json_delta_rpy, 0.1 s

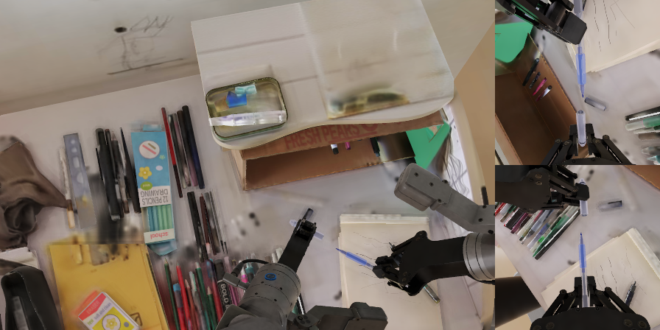R 285 -115 77, 8 64 -77, 80 -50 -33, 7. L 345 -18 73, 61 -36 -71, -59 38 -71, 10. Camera 150 80 905, 34 -3 -94, -8 -100 0

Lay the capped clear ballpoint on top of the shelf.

{"right": {"position": {"x": -0.7, "y": 0.8, "z": -0.1}, "rotation": {"roll": 0.3, "pitch": -0.4, "yaw": 0.1}, "grip": 0.00}, "left": {"position": {"x": -0.9, "y": -0.5, "z": 0.1}, "rotation": {"roll": 0.0, "pitch": -0.2, "yaw": 0.1}, "grip": 0.00}}
